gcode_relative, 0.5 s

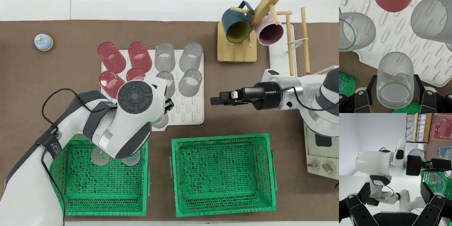R 551 -146 300, -8 100 5, 2 5 -100, 87. L 526 18 107, -2 -8 -100, 47 -88 6, 58. Camera 453 -16 879, 11 -2 -99, -1 -100 2

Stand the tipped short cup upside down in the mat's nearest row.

T1 G91 G1 X-0.8 Y-0.4 Z-0.5 A-0.1 B-0.1 C0.1 S87.1
T2 G91 G1 X5.4 Y5.5 Z-16.5 A0.9 B0.1 C0.3 S17.7
